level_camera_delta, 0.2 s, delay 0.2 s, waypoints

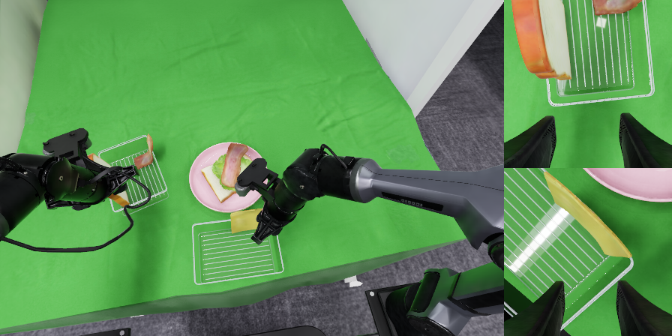R 38 593 209, -23 97 0, 59 14 80, 35. L -295 541 256, -5 94 35, 92 -9 38, 44. Camera 692, 0 87 50, 100 0 0

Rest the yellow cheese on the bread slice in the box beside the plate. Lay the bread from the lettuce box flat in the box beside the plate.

R498501508500489506501 L472494522500497498501
